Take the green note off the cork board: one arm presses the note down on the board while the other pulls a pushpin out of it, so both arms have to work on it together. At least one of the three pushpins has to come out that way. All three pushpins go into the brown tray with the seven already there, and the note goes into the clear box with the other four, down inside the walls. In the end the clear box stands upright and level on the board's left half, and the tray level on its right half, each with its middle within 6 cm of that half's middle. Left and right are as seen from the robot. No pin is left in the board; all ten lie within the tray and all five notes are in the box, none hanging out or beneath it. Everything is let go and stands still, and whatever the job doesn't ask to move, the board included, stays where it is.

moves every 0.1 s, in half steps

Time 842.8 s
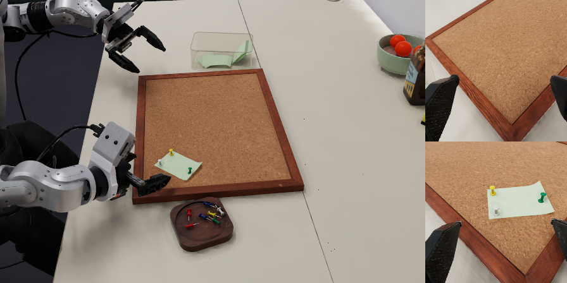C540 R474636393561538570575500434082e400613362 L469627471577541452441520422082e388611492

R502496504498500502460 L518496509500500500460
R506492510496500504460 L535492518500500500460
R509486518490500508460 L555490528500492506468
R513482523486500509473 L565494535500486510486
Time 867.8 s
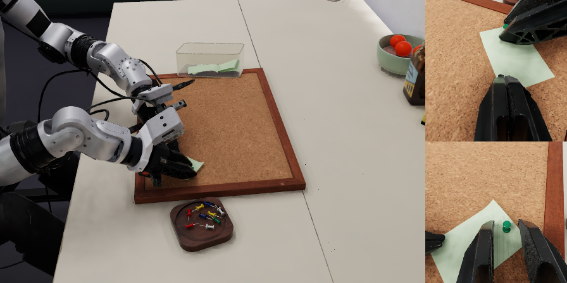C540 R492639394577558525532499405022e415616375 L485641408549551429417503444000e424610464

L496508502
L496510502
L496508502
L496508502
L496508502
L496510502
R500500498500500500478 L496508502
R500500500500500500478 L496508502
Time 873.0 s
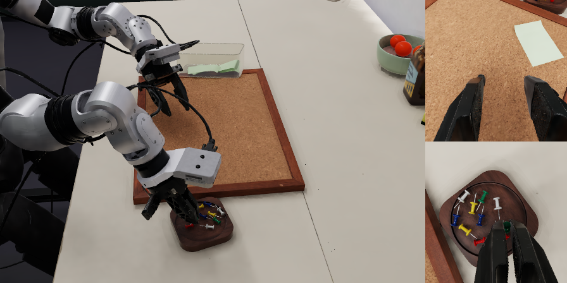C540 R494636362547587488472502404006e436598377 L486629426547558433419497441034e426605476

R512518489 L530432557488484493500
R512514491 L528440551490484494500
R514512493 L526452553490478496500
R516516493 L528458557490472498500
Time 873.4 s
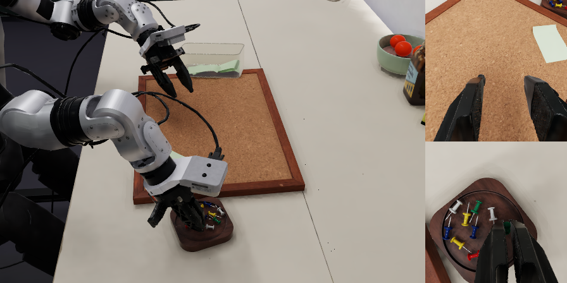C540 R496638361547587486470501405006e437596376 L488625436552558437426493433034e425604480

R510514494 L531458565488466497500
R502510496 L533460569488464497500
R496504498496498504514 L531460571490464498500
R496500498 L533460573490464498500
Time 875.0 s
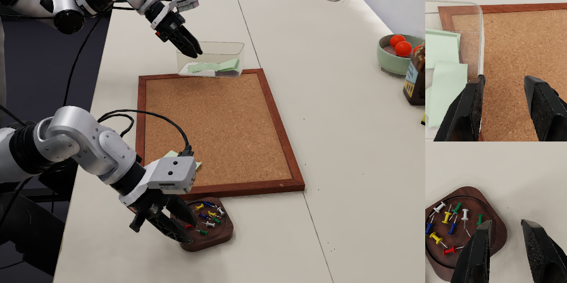C540 R492634355567572481474499404027e424608371 L495624472570564467478475406034e424602484

R498516504 L519468523501498486500
R498520504 L517472521501498486500
R500520504498496498500 L517472519501500486500
R498516504 L515472513503500488500
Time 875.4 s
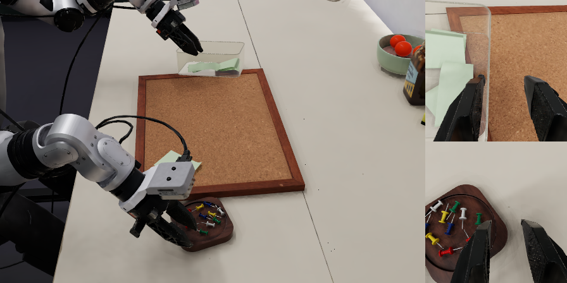C540 R492636355569570482474500403027e423609371 L495624474570563467479475406034e424601485

R498512504 L516470511503498488500
R498506504 L516468505503498488500
R498506504 L518468505501500486500
R496508504 L518468503501500486500
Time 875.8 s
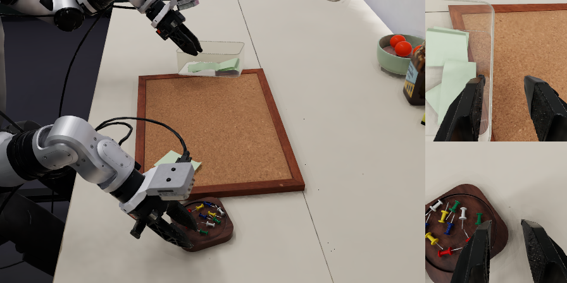C540 R492636355569570482475500403027e422610371 L495624475570563468479475405034e424601485

R496508504 L518466503501500486500
R498506502 L514474505500498490500
L510480502500500492500
L506486502
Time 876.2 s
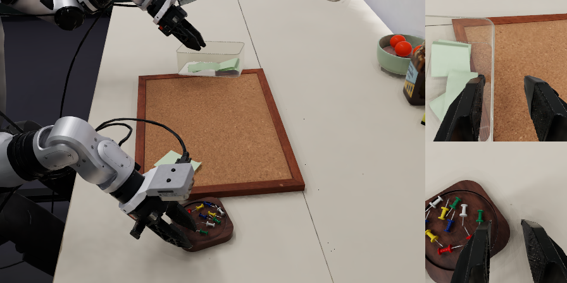C540 R492637355569570482475499403027e422610371 L497622476573560468478477405034e424601486

L502492500
hold
hold
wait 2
L512510503504498502500
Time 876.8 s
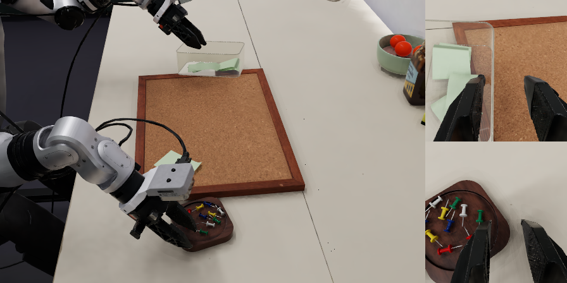C540 R492637355569570482475499403027e422610371 L497621476574559468478477405034e424600486

L522520505508498502500
L522538503508498502500
L514552497506500504500
L506550492502502502487
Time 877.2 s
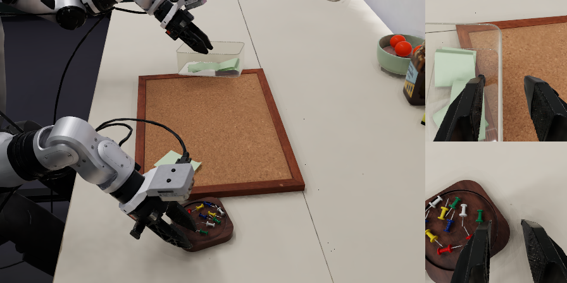C540 R492637355569570482475499403027e422610371 L501625476574560471479480404032e426600484

L500548494502500504487
L498532494500500502470
L498520494500500502476
L496514498502500502489
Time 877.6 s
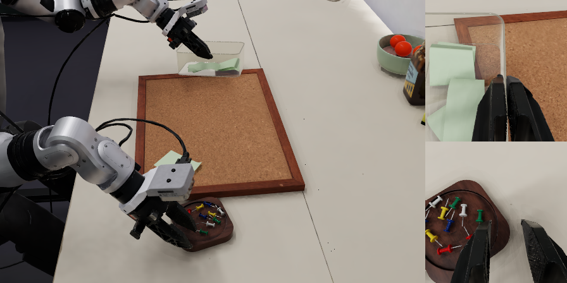C540 R492637355569570482475499403027e422610371 L501628476575560471478481404002e425601483

L496514498
L494514496
L494514496
L494504496
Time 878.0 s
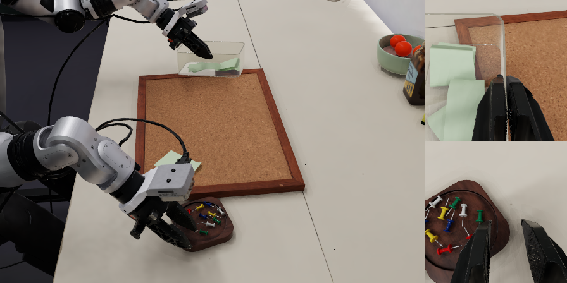C540 R492637355569570482475499403027e422610371 L502628476575560472478482404001e425601483

L494496496502500506499
L494496492508500506499
L496496490512500505499
L501494488516500503499
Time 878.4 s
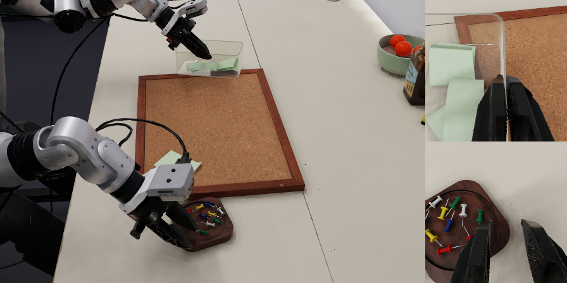C540 R492637355569570482475499403027e422610371 L501628475573563475479486403001e426601483

L501492486516502503499
L503490486516502501499
L503490488518502501499
L505488488516500499499
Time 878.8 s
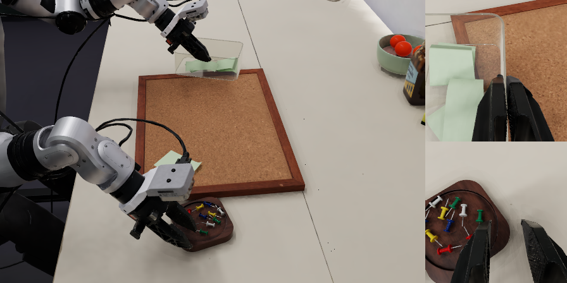C540 R492637355569570482475499403027e422610371 L500628473571567480479494403001e427601481

L504488490514500499499
L506486494510500496499
L506486498506500496499
L506486498
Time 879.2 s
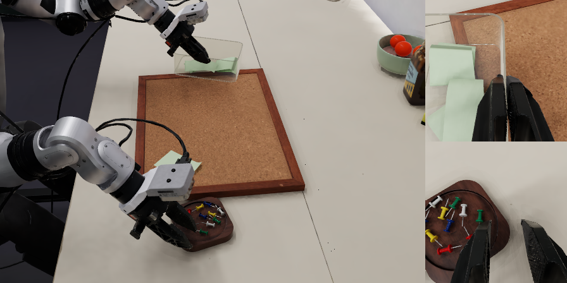C540 R492637355569570482475499403027e422610371 L500629472571569483479498402001e427601480

L506484498
L506484498
L506488500
L504492502
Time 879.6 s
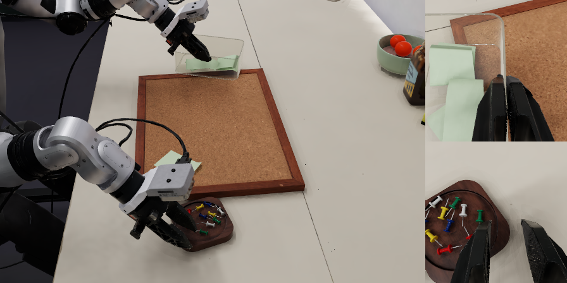C540 R492637355569570482475499403027e422610371 L501627471572568483478499402001e428601480

L502496502
hold
hold
L495500484500504500499
L489500466500506500499
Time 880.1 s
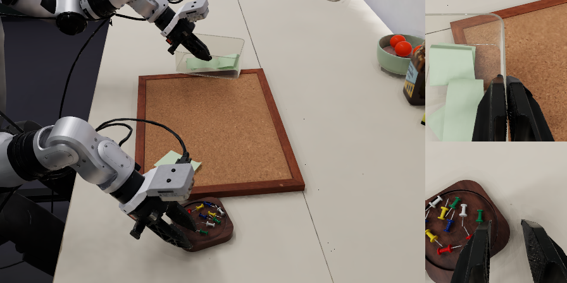C540 R492637355569570482475499403027e422610371 L501626470572567483477500403001e428601479

L480500441500510500499
L473506427500512502499
L476506445500510502499
L476506441500510502499
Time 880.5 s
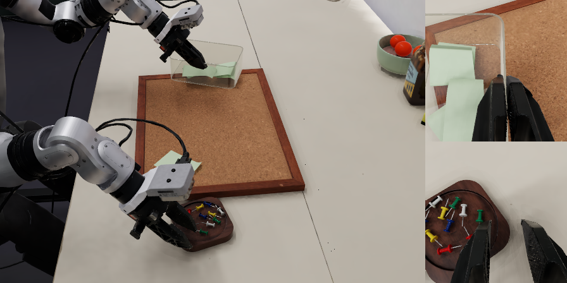C540 R492637355569570482475499403027e422610371 L498626460572567480472501404001e427604475

L473508433500512502499
L476508441500512502499
L476512445502510502499
L475518435502512502499
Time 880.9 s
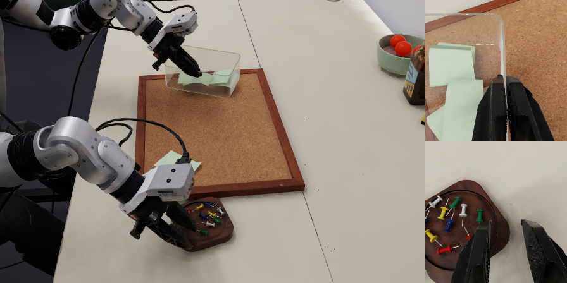C540 R492637355569570482475499403027e422610371 L495626450571566475466501406001e426606472

L478530447500510502499
L487534475
L494528492
L496516492
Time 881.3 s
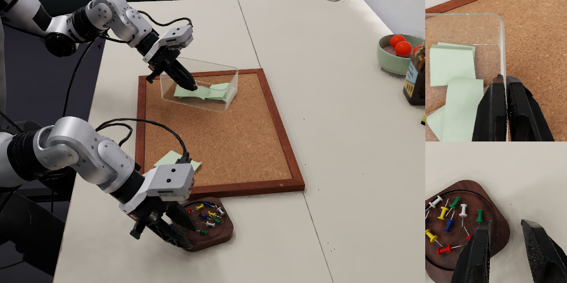C540 R492637355569570482475499403027e422610371 L493629445570566473463501407001e425609469

L494510494500502502525
L494510494500502504525
L494512494500502504517
L494512496
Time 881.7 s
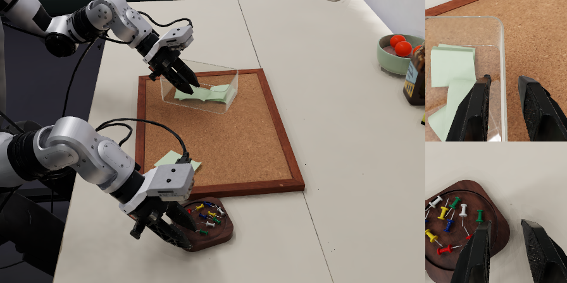C540 R492637355569570482475499403027e422610371 L493630445570566473463501407024e425609469

L494508496
L496506496
L496504498
L496482498
L498458498
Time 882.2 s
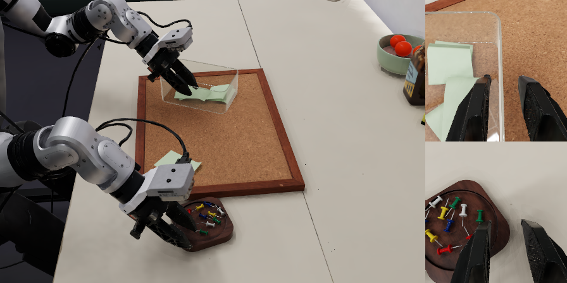C540 R492637355569570482475499403027e422610371 L492629444569567473462501407024e425608468

L501452472
L502462442
L499478436
L503494440502500500500
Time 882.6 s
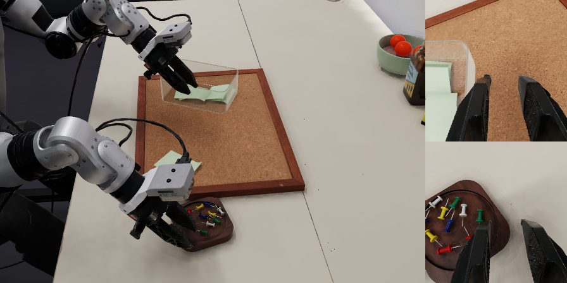C540 R492637355569570482475499403027e422610371 L492623434568567471461499408024e428606461

L505506440502500498500
L505512424502504496500
L506504442502504494500e503492480
L506510444502510494540e504492490
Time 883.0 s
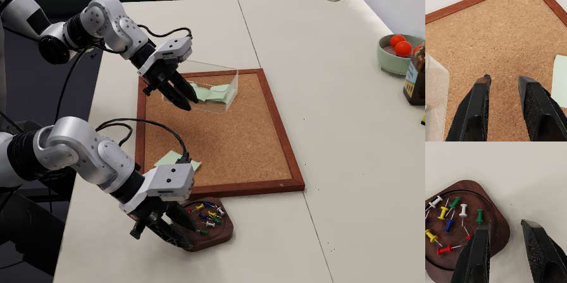C540 R492637355569570482475499403027e422610371 L493625424569567471460501408031e428605454

L503518432498516494540
L501526420498518494527
L503516436498514494509
L504516442500514492500
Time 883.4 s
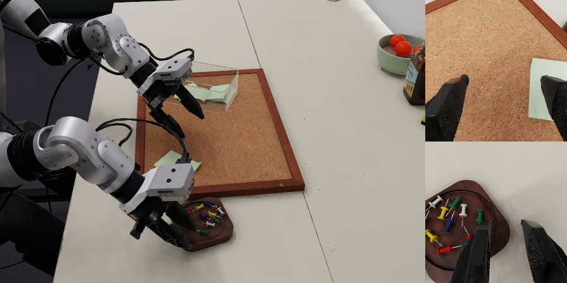C540 R492637355569570482475499403027e422610371 L493630413567565464452500412064e428605452

L504516442500514492500
L504518442500514492500
L504514448500512494500
L504512460500510494500
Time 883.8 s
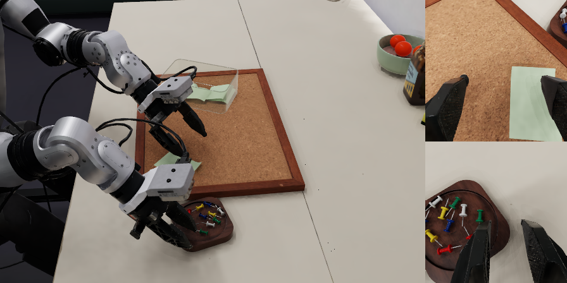C540 R492637355569570482475499403027e422610371 L493634405566564459446502416065e428603448

L501504472500508496500
L503502478500506496500
L503498476500506496500
L503500476500506496500
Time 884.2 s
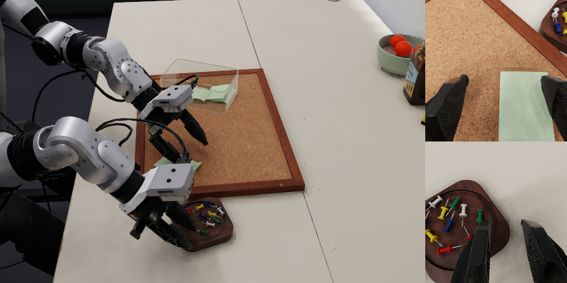C540 R492637355569570482475499403027e422610371 L493636401565563457444502417065e429601446

L501500478500504496500
L503500480500504496500
L503498480498504496500
L503498482500504496500
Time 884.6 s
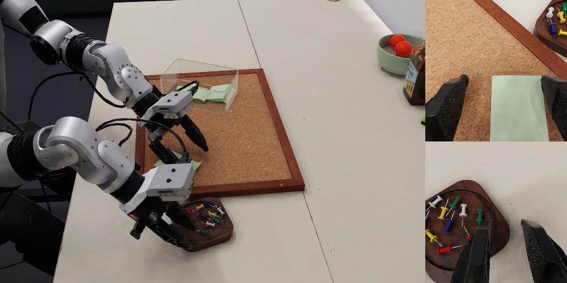C540 R492637355569570482475499403027e422610371 L493637399564563456443502418065e429600445

L501496486
L502492492
L502492494
L502490494
L502490494
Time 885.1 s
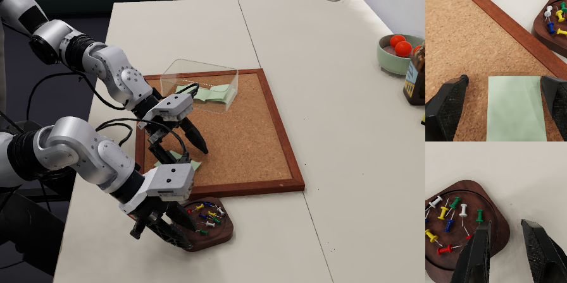C540 R492637355569570482475499403027e422610371 L493638398564563456442502418065e429599444

L502490494
L502492494
L500494496
hold
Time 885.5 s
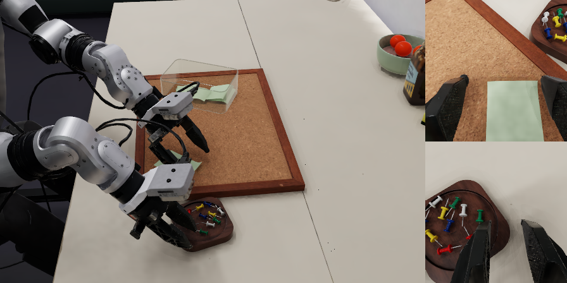C540 R492637355569570482475499403027e422610371 L494636397565562456442503419065e429599444

hold
L500504502
L500504502
L500504502
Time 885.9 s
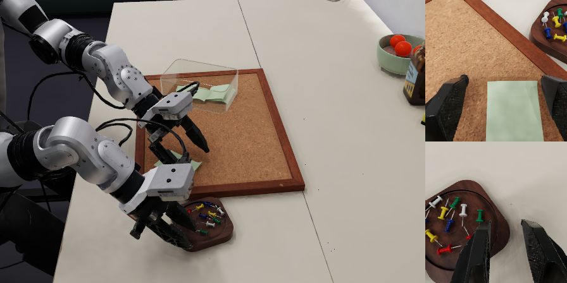C540 R492637355569570482475499403027e422610371 L494636397565562456442503419065e429599444

hold
hold
R500510500502500502500 L494510494498502500500
R500522502 L489520486496504500500
R500526502 L491526488
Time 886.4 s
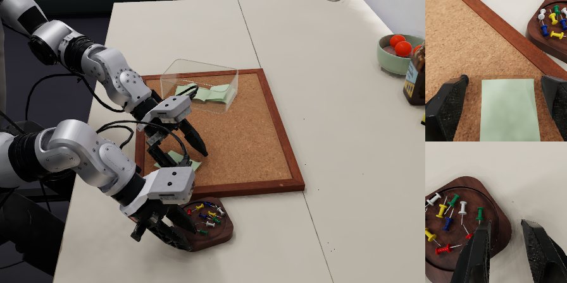C540 R492639355568571483475500403027e422610371 L493638396564561454441502419065e429600443

R498524500 L494528496
R498514498 L498520500
R500506498 L498510500
R498506500500500504473 L498506500500500502472
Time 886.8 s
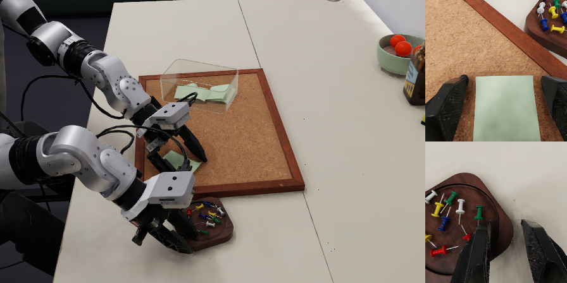C540 R492641356569570483476501403021e421611371 L492641395564560453440501420059e428600443

R496506500500500504473 L498506502500500502472
R496506498498502504486 L498506502500500502484
R494506498498500504488 L498506502502500502489
R494506498498500504488 L498506504502498502489
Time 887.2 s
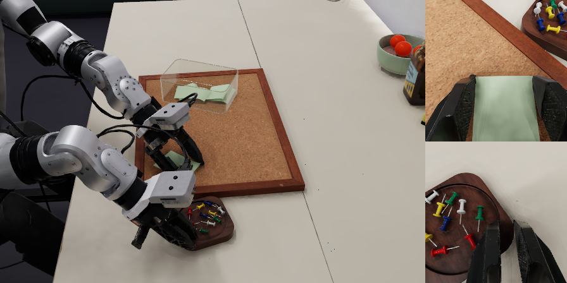C540 R493641356569570484476501403013e422611371 L492641395564560453440501420049e428600443

R496504500500500504488 L498506504502498502489
R496498498 L498492502
R496490498 L498480502
R496476498 L498464500
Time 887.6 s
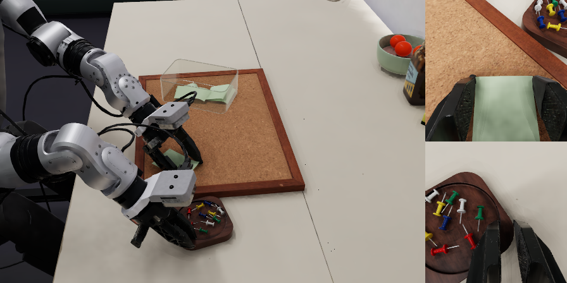C540 R492641356567572483476500403013e422610371 L492640396563562454440502420049e428600443

R498462498 L502450498
R504458498 L502462498
R512458503502500492490 L504478498
R514462503502500490490 L506486498
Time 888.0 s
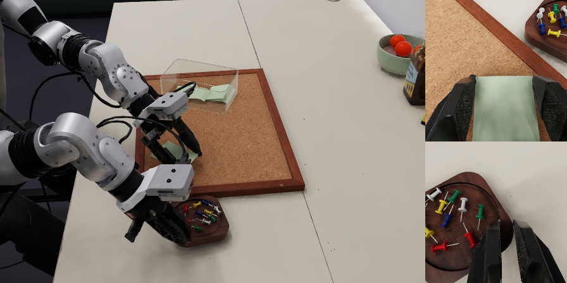C540 R490638355565574482475498403012e423609371 L491636396563563454440502420049e429600444

R512464503502500490490 L506488498
R512470503502498492490 L506488498
R514474503502498492490 L506488498
R514478503500498490490 L504490498
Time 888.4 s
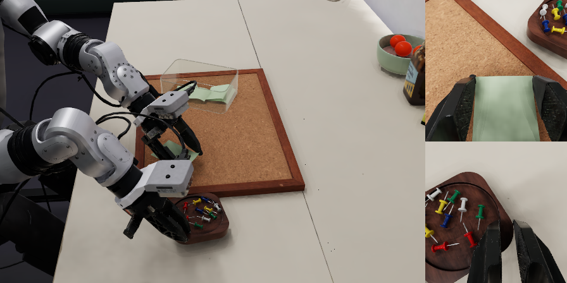C540 R490636355565574482475498403012e424609371 L492635396563562454440502420049e429600444

R514482505502498490490 L502494498
R514482505502498490490 L502494498
R514484505502498492490
R510486502500500494490
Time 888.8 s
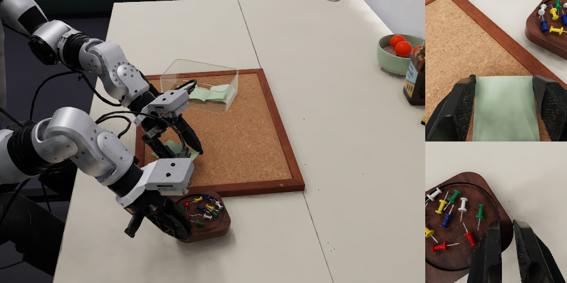C540 R491635355566573482475499403012e424608371 L492634395564562454440502420049e429600444

R508488500
R504494500
R504496502
hold
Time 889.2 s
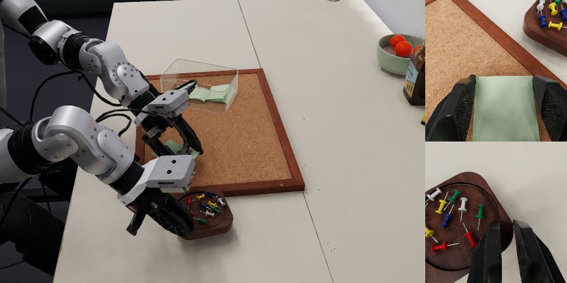C540 R492634356567572483476499403012e424608371 L492634395564562454440502420049e429600444

hold
hold
hold
R501500514500496500490 L503490518
R503500528500494500490 L505478534
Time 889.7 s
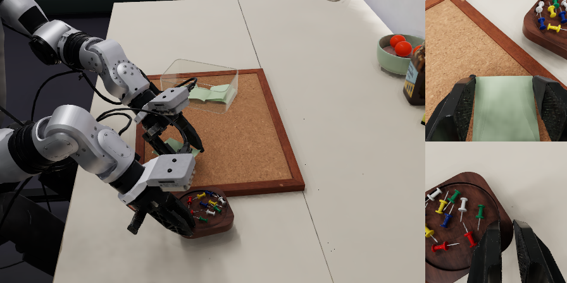C540 R492633356568572483476500403012e425608371 L493632397565561454441502419049e429600445

R506500546500490500490 L502466550
R508502556500486502490 L499466560
R508502558500486502490 L499462562
R507500560500484502490 L501472570500498506490
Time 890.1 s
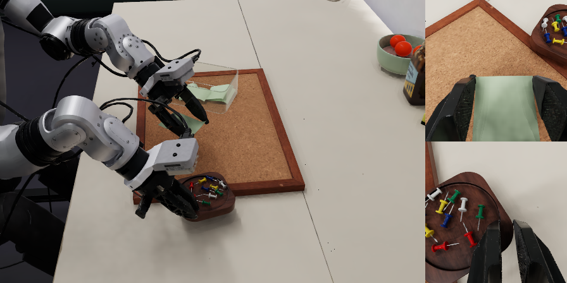C540 R494633365569572488483500402012e426609374 L495625408565561455441503419049e431601453

R507502564500484502490 L501478572500496508490
R507502564498484502490 L503484578500494508490
R507502566498484500490 L503492578500492510490
R507500564498484500490 L503500578500490510490
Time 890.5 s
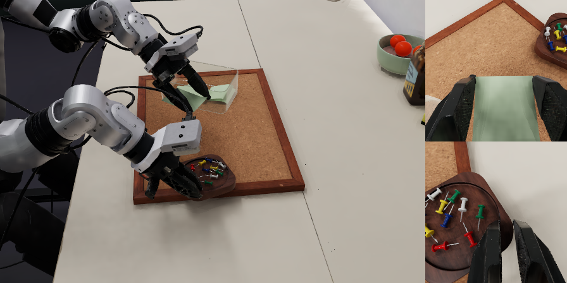C540 R495633376570572495491501400012e427610378 L496622422566563458444502417049e432601461

R507500564498484502490 L504506584501486512490
R504500542498490502490 L502508556500490510490
R502504544498490502490 L502508556500490510490
R504506548498490502490 L505508568502488510490
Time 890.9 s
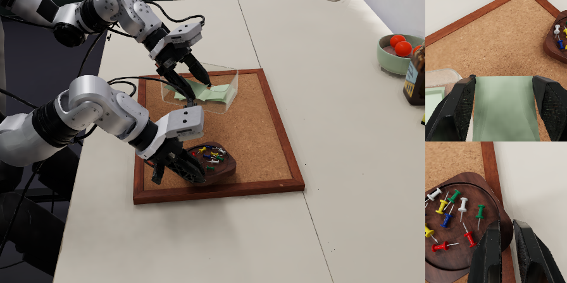C540 R496632384570571499497501400012e428609381 L497622433565566462449501414049e432600466

R507504562498486502490e509494512 L508508586502486510490
R504502540498490502490e508494504 L502508556500490508490
R502512536500490502490 L504510554500490508490
R503518528500492502490 L505512568502488510490
